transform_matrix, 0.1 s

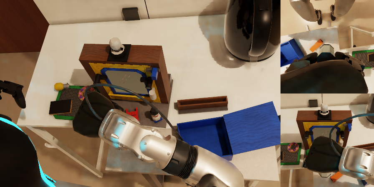R 202 31 151, 0 -2 -100, 7 100 -2, 39, tips -31 59 128, -28 106 123, -56 44 54. L 212 270 170, -14 -32 -94, 92 -39 -1, 32, tips 7 67 131, 4 106 135, 43 41 59. Camera 22 -196 708, 44 27 -86, 21 -96 -20
right matrix: -0.998 0.068 0.004 0.202 0.068 0.997 -0.023 0.031 -0.006 -0.023 -1.000 0.151; gripper: 0.039; thumb: -0.031 0.059 0.128; index: -0.028 0.106 0.123; middle: -0.056 0.044 0.054
left matrix: 0.364 0.920 -0.144 0.212 0.863 -0.391 -0.319 0.270 -0.349 -0.008 -0.937 0.170; gripper: 0.032; thumb: 0.007 0.067 0.131; index: 0.004 0.106 0.135; middle: 0.043 0.041 0.059

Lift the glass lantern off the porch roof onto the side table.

right matrix: -1.000 -0.009 0.005 0.191 -0.009 1.000 -0.023 0.036 -0.005 -0.023 -1.000 0.120; gripper: 0.000; index: -0.029 0.106 0.123
left matrix: 0.364 0.920 -0.142 0.212 0.863 -0.391 -0.320 0.270 -0.350 -0.007 -0.937 0.169; gripper: 0.029
